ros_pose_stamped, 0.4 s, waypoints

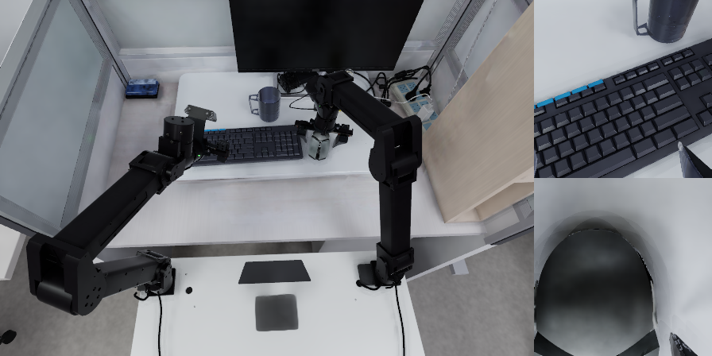R 397 -163 25, -2 -1 -100, -26 -97 1, 83. L 345 165 132, 73 -28 -62, -36 -93 0, 87. Camera -142 30 816, 47 -2 -88, -4 -100 0
right_pose: {position: {x: 0.3973, y: -0.1629, z: 0.0251}, orientation: {x: 0.992, y: -0.129, z: -0.009, w: 0.005}}
right_gripper: {position: 0.0829}
left_pose: {position: {x: 0.3449, y: 0.1653, z: 0.1319}, orientation: {x: 0.886, y: -0.163, z: 0.427, w: 0.079}}
left_gripper: {position: 0.0872}

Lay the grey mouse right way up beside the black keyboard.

right_pose: {position: {x: 0.3990, y: -0.1623, z: 0.0193}, orientation: {x: 0.991, y: -0.130, z: -0.009, w: 0.002}}
right_gripper: {position: 0.0480}
left_pose: {position: {x: 0.3449, y: 0.1653, z: 0.1320}, orientation: {x: 0.886, y: -0.164, z: 0.427, w: 0.079}}
left_gripper: {position: 0.0870}
